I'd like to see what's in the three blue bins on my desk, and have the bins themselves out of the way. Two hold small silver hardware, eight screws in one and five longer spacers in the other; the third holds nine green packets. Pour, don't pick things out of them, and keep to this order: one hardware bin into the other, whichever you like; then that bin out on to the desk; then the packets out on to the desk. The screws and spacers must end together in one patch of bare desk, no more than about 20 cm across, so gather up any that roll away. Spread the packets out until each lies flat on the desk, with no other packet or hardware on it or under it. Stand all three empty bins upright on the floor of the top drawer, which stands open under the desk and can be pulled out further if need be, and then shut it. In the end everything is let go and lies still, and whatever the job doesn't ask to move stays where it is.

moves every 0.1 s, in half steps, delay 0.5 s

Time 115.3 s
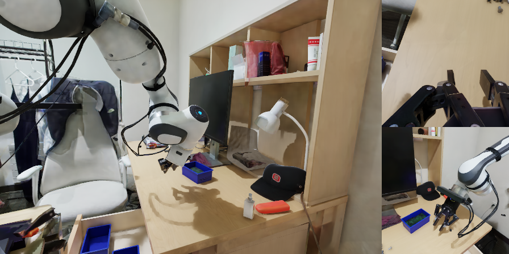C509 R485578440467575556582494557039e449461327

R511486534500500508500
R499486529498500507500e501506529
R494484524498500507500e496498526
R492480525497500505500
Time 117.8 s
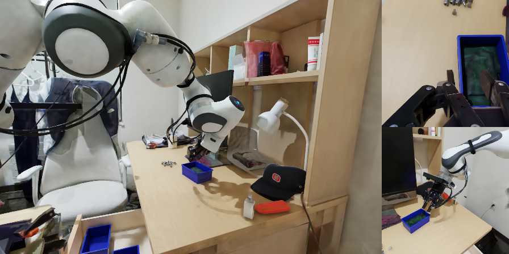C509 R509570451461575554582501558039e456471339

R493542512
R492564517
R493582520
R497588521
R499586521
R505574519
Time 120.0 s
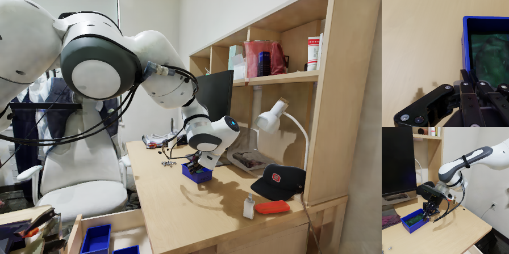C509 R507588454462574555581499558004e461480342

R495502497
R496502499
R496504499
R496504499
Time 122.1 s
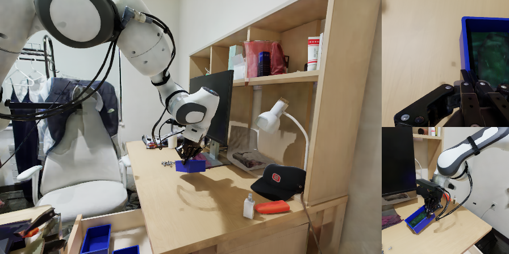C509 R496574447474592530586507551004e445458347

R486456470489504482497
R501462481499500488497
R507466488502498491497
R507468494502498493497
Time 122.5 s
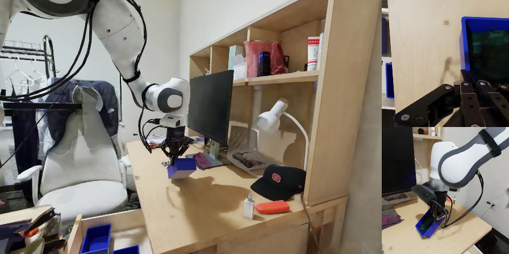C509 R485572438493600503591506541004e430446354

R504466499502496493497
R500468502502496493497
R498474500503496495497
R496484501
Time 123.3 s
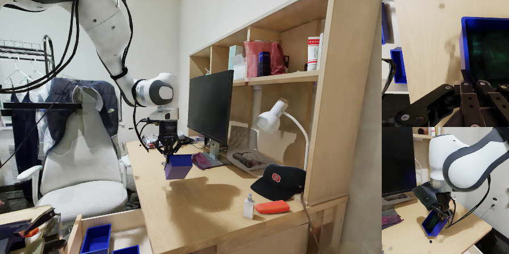C509 R482568433501600494593502536004e421441354

R504506507
R502506508
R502506508
R501506506
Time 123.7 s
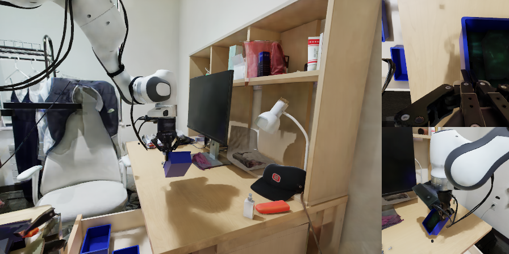C509 R482566433502600494593500537004e419440354

R501504504
R501502504
R503500503
R503498503
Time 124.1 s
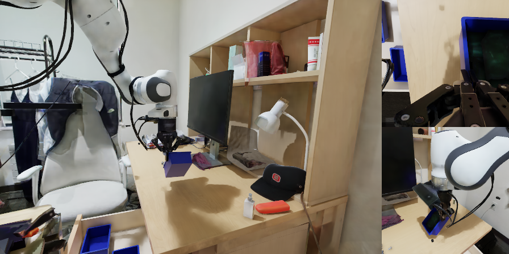C509 R482566433502600495593500538004e419440354

R503498503
R503498503
R503498503
hold
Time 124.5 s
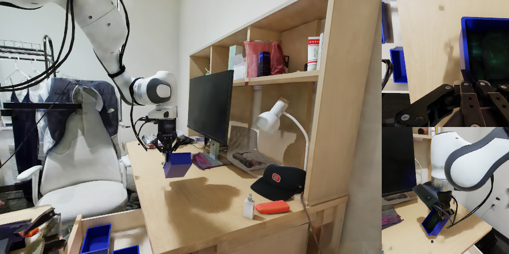C509 R482567433501600495593501538004e419440354

hold
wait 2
R497500505488498495497
R494502510478496487497
R490504517468494479497
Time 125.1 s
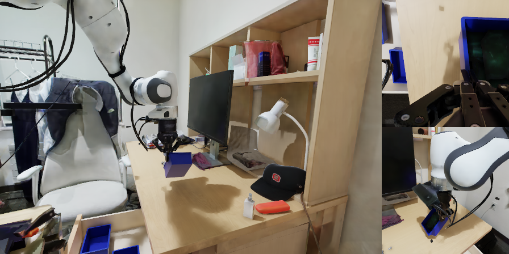C509 R482567433502600495593500538004e420440354

R488508524461494475497
R492510525457498476497
R497512521455502476497
R509510510460504479497
R517508502465506482497
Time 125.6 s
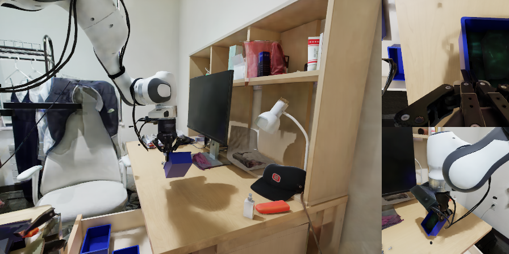C509 R482567435505599491592499540004e420441356

R524506488471506485497
R527502477476506486497
R530498463478504487497
R529496453478504487497
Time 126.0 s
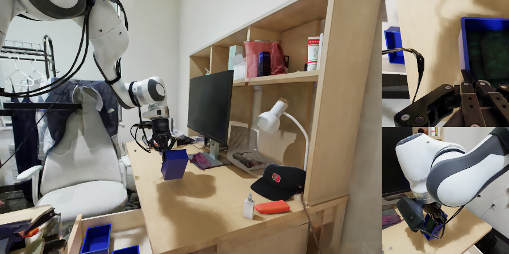C509 R478568438515595474590498544004e421445362

R528496447478504487497
R527496446478504485497
R525496444476502486497e488504518
R523496445476502486497e486504518
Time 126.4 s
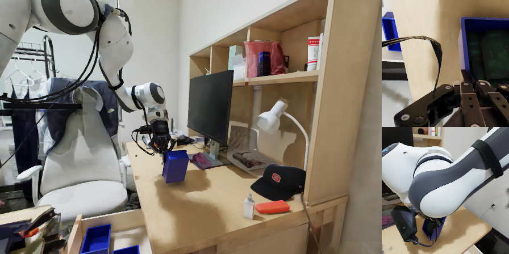C509 R479570438521589460590499544004e424450369

R523494445476502486497
R523490445478500485497
R523488443478502485497
R524488440478502485497
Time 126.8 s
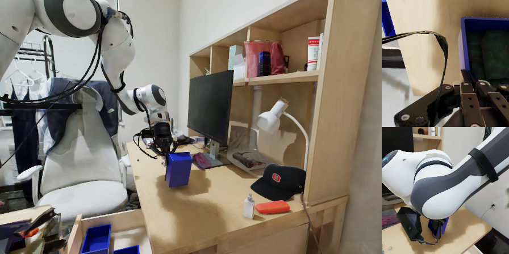C509 R483571432523584452590500544004e425451370

R522490439476502486497
R522490439476500486497
R519492437476500486497
R521492435478500485497
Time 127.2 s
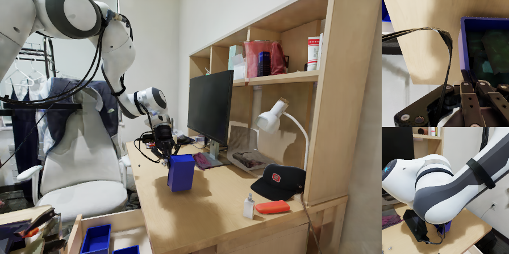C509 R486571425526579444590501544004e424452372

R520494431478500485497
R521494429476500486497e488500509
R521494427476500486497e488500511
R519492427473500484497
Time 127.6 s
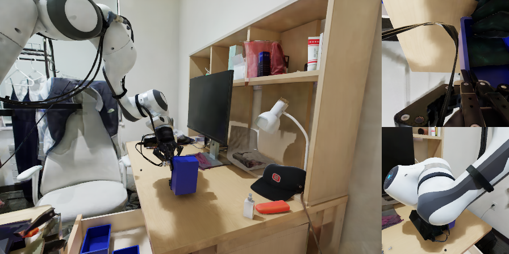C509 R489570418529572437590501543004e425453373

R519492427473500484497
R518492425474500486497
R520494425476500486497
R521494422476498486497
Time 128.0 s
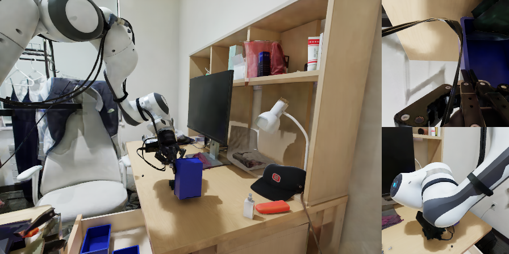C509 R493570411532565431590502543004e425454374

R518494432473498484497
R512492441471498485497
R504488458469498483497
R501486471466498482497e489530544
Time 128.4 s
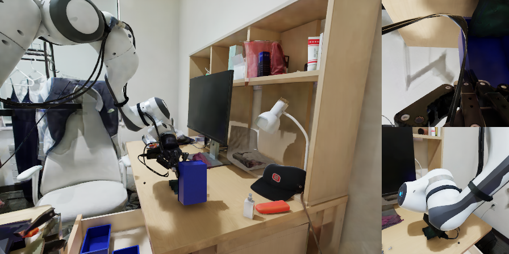C509 R497570402534556424590502543004e425455376

R501484481465498482497e488538551
R503484489464498480497
R506488492473498484497
R509492494482498488497
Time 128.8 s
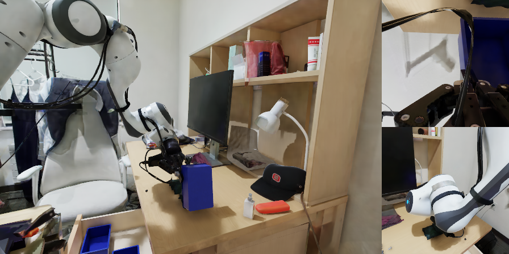C509 R500569394537545419591503542004e426457377

R509492494489500490497
R510490491494500491497
R508488492494500493497
R504490493494498493497
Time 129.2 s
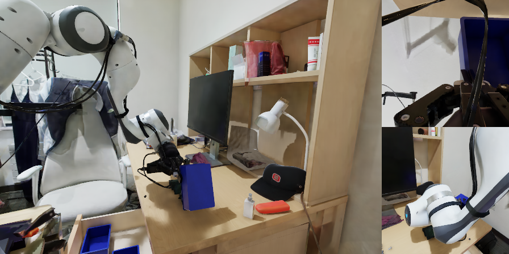C509 R499568391539532414591504542004e425460382

R502494493495498495497
R499498496
hold
hold
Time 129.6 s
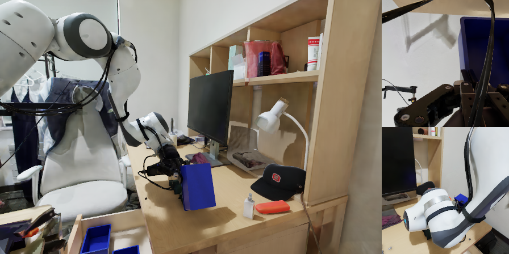C509 R500568391540527412591504542004e425463384

hold
hold
hold
R500480498
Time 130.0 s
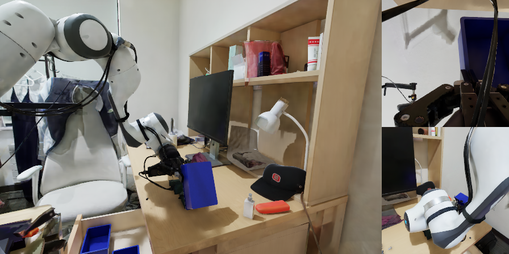C509 R500567391541524412590503543004e425463385

R500462498
R494446500494486526497
R488434503487472553497
R472438503477460578497
R457450503474454591497
R449470501469450599497
R444482498467448599497
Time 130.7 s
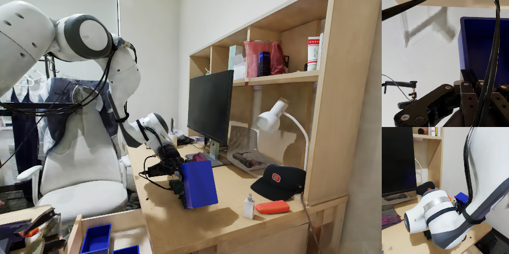C509 R501565390541522412590503543004e425462384

R441496494468448601497
R438504493468448601497
R432514491468450601497
R425520490468452601497
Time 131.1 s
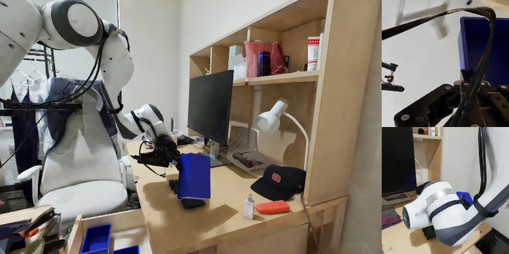C509 R498557392546526415576539553004e421455380

R419530490468452601497
R415536491470452602497
R413544489472454602497
R410548488472454600497
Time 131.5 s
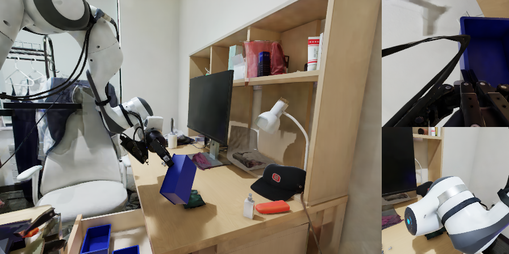C509 R490556393551534421533577555004e416448373

R408554488475452597497
R406560489477452597497
R404568489479452596497
R402572490482452593497
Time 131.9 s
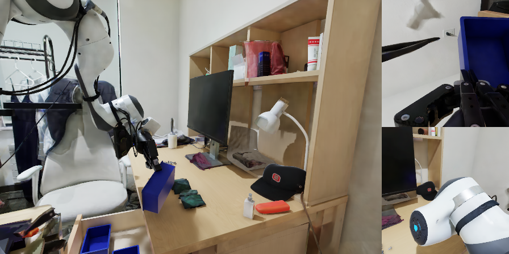C509 R479561392550544425479590539004e412443369

R401584490486452590497
R399594491488452590497
R399610491491456585497
R401622490494458580497
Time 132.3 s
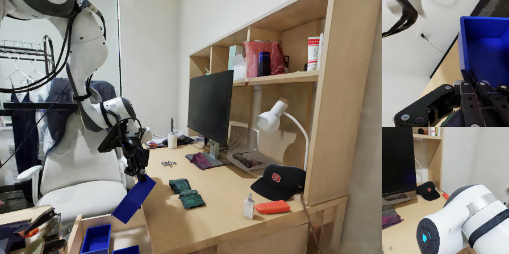C509 R466570390543554427433573514004e410442367

R408640495497466569497
R415652497501472560497
R437650504503480543497e570582565
R456644507505488528497e566590566
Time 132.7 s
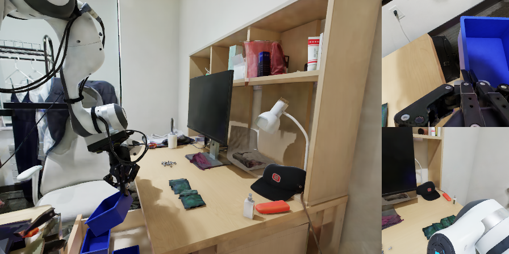C509 R452582388534563430408537488004e412443367

R481600513504496517497
R495560522504500509497
R503530528507502504497
R505512530508502500497
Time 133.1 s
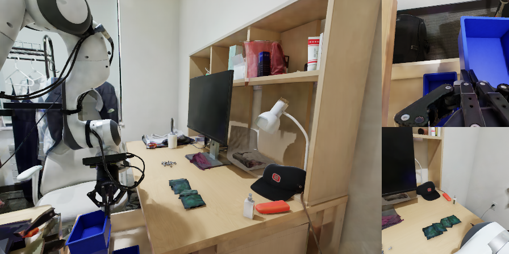C509 R438601385526569433405505469004e418449373

R505506528508500500497
R504506524508500500497
R503504518506500500497
R502502510
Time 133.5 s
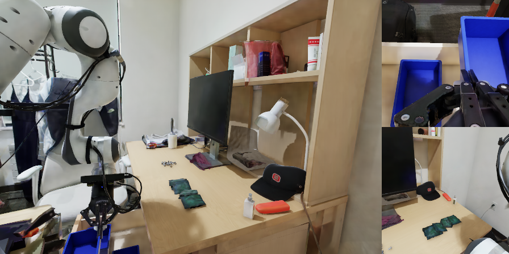C509 R434615382521570432406496466004e425458380

hold
hold
hold
hold
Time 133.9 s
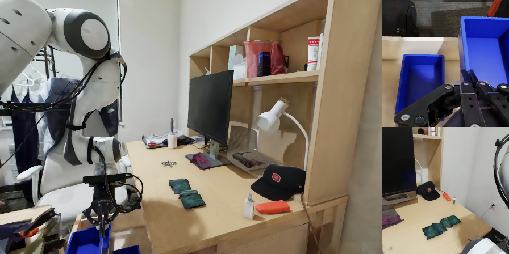C509 R434616385521572434406496466004e426459381

hold
R500520498
R500540500
R498566499
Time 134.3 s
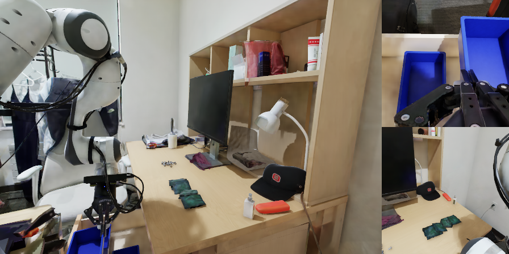C509 R434617386521573435406497466004e426460381

R496586499
R494596500
R494600500
R494594501
R496588501
R496578501
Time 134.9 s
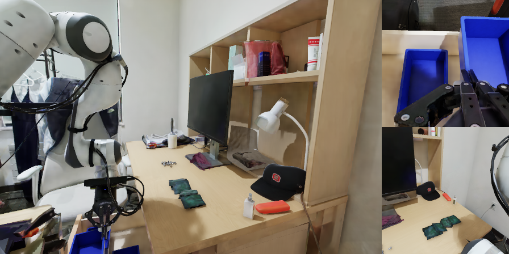C509 R435620386522573436407497465004e427462382

R498570500
R498558500
R498546500
R496532501
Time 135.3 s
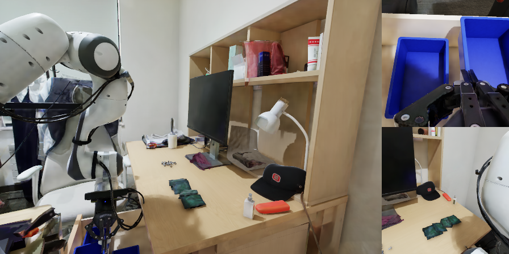C509 R435632385522573435407496465004e430472388

R496522499
R496516499500502500517
R496512499500502500517
R496510499500502500515
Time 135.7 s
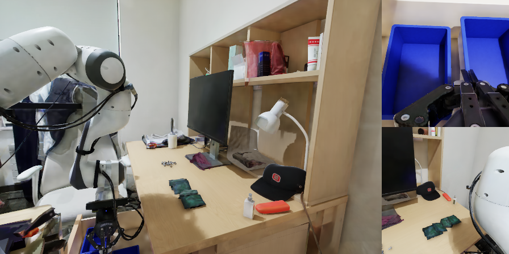C509 R435641385521573435406496465004e432480391

R493510498500502500507
R493510498
R495510497
R496506499
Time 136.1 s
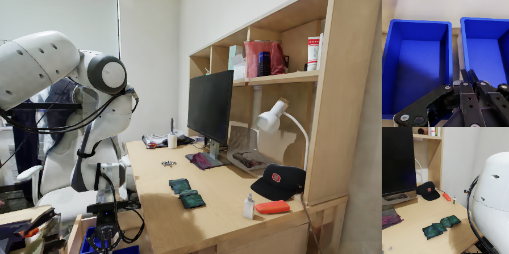C509 R435643385521573435406496465009e433482392

hold
hold
hold
hold
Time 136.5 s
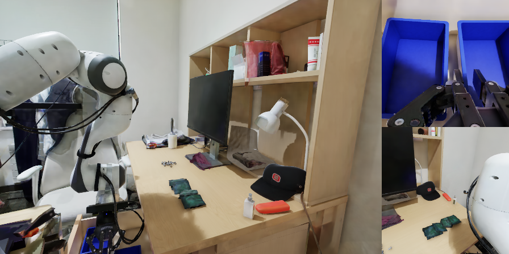C509 R435643385521573435406496465021e433483392

R500480500
R500462500
R492426510503498505500
R482392517505494511500
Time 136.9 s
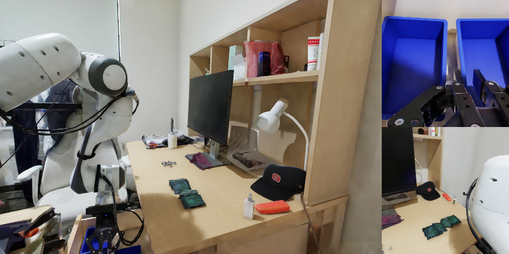C509 R434644385521573435406496466021e433483392

R457384536506476533500
R438386549508458554500
R425404554507440566493
R417422554506430571493
R410440550506424571491
R405452549506420571500
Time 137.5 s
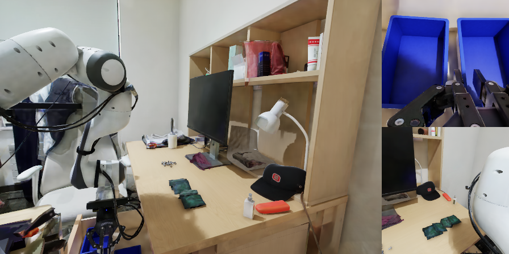C509 R433639389520575437407495464021e433479390

R400460546507416568494
R400464546507414568500
R397468543504412565494
R393474542504410563500
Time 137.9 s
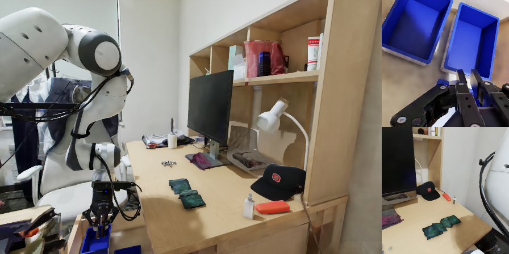C509 R423628400514583446427472438013e432468384

R386484537499406560494
R381492536496404557500
R383516534492404551500e498560548
R389540534491404548500e492582566
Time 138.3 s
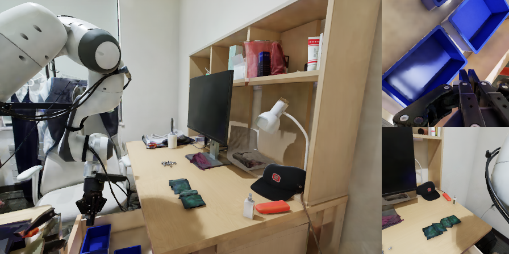C509 R411624409508588453465459416006e433466381

R412588529491422537500
R433626521491438529500
R479608516490462519500
R514578513491478513500
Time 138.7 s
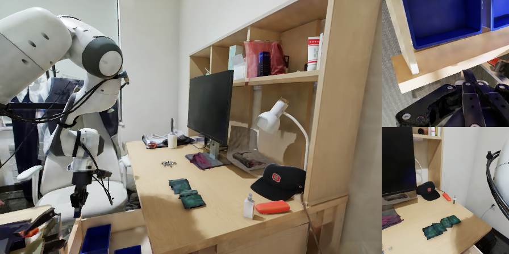C509 R392621416502591458525459412000e433469384

R540540519494488508500
R555512523497492503500
R566496524496488499500
R571492521496484499500
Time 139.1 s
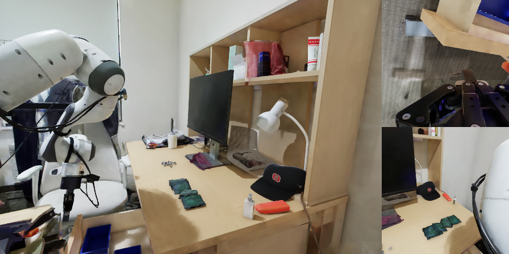C509 R378631421503591458562465429000e431480392

R587492527495472495500
R610492536494462491500
R631492545493452487500
R643494550492444484500
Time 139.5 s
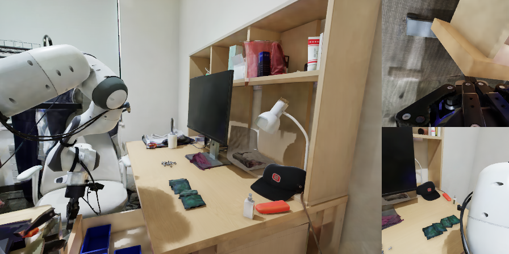C509 R381640423501590457566467433000e432489396

R646494556493436481500
R647494558493432479500
R641494561492428477500
R640492561492426475500
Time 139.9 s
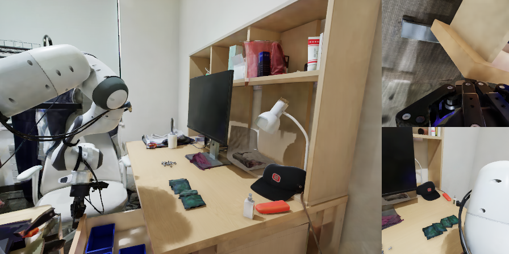C509 R387639425506589456573466441000e433489395

R638490562491424473500
R640484561488424470500
R639478559487424466500e448480524
R640474561487426464500e448480522
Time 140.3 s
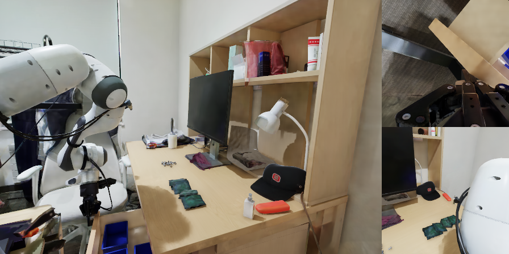C509 R402639429524587457584459464000e431489397

R638474562488428462500
R636470562488430460500
R636468562487434458500
R636466562487436456500
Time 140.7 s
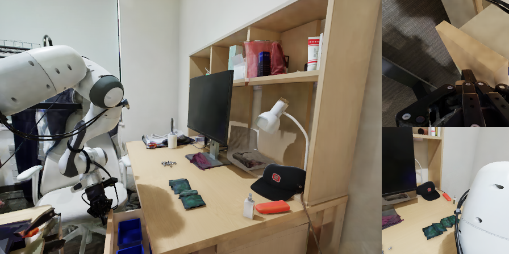C509 R413641434543584466587452491000e427490399

R634464563488442453500
R632464563488446452500
R623462562490456453500
R619462561491462455500
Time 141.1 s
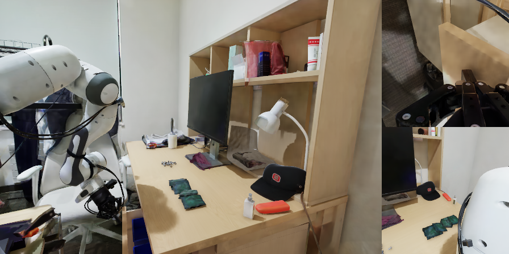C509 R430642440566573483575438525000e420490403

R607462555493472463500
R598464553494480468500
R587464548496486474500
R580464546495492479500
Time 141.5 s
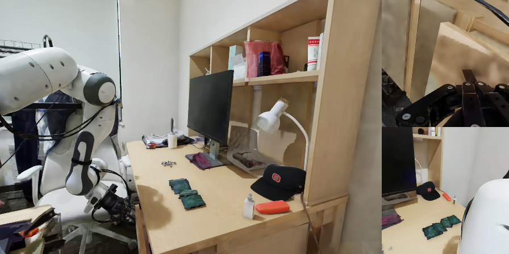C509 R442642444578562500556430544000e417491405

R572466541496494483500
R570468540496496484500
R571470537497496486500e502502500
R575474537495496489500e504504499
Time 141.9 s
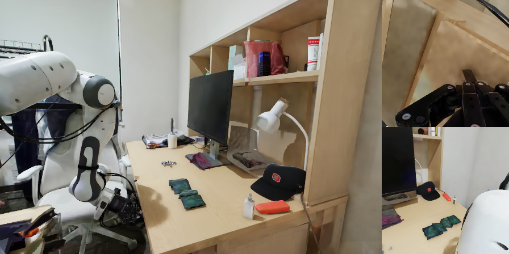C509 R453642448585552511539425553000e415495407

R577476536495496489500
R589476541495496489500
R598476543496498491500
R605476548496498491500
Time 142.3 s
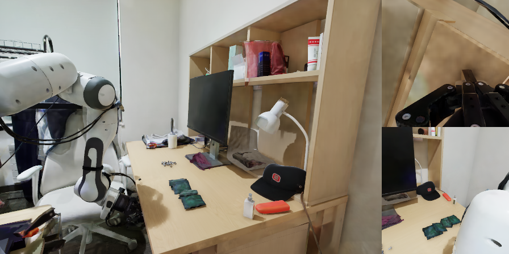C509 R459641451587548513535423554000e415496407

R600476545498498490500
R593474542497498488500
R500500500500500500500
R500500500
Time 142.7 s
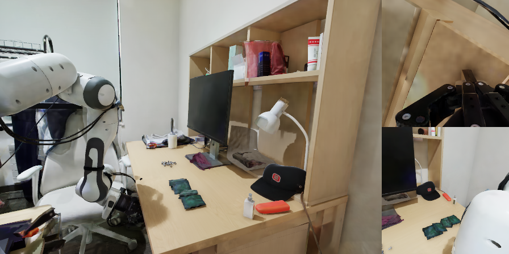C509 R461641452587548514534423554000e415496407

R493500496
R493500496
R464486487498504500500
R436472477496510501500
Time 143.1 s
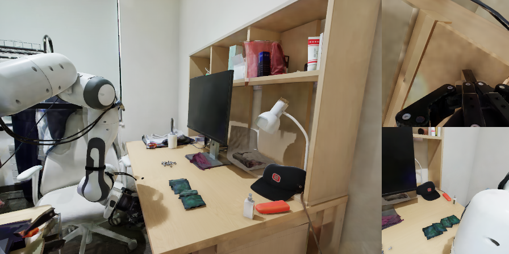C509 R462641453587548514534423554000e415496407

R408472462497526513500
R392470449500538523500
R391468443502550532500
R395468438503556536500
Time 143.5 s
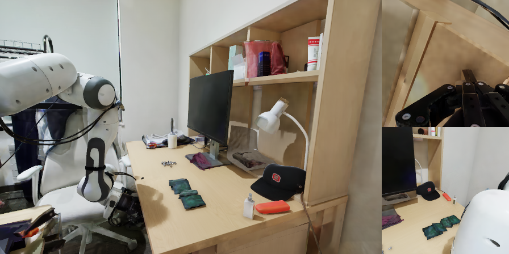C509 R461641453587548514534423554000e415496407

R415448441503554536500
R433428447504548532500
R462386458516546523500
R481350466528548512500
